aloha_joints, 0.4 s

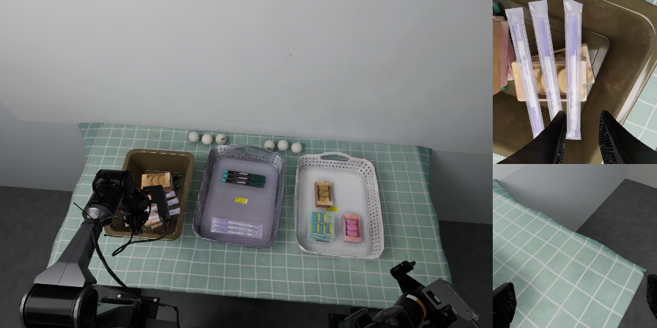R joints -61 24 -17 14 34 -13, 118 -445 183, 51 -64 -57, -78 -62 -1, 100. L joints 3 82 -57 -2 68 71, 248 297 153, 9 -1 -100, -94 -34 -8, 25. Camera -30 0 980, 49 2 -87, 8 -100 2
[0.045, 1.423, -0.997, -0.035, 1.194, 1.232, 0.25, -1.058, 0.420, -0.291, 0.241, 0.586, -0.223, 1.00]

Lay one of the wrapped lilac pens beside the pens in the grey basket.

[0.008, 1.635, -0.964, -0.030, 1.044, 1.197, 0.24, -1.058, 0.420, -0.291, 0.241, 0.586, -0.223, 1.00]
